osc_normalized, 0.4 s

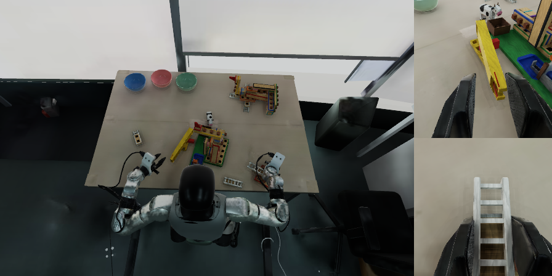R 282 -367 44, 62 -37 -69, -51 -86 1, 31. L 256 198 133, 79 -54 -30, -57 -82 1, 27. Camera -180 -18 1139, 48 0 -88, 4 -100 2

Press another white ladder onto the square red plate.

[0.001, 0.001, -0.002, 0.000, 0.000, 0.000, 1.00, 0.000, 0.000, 0.000, 0.000, 0.000, 0.000, 0.31]
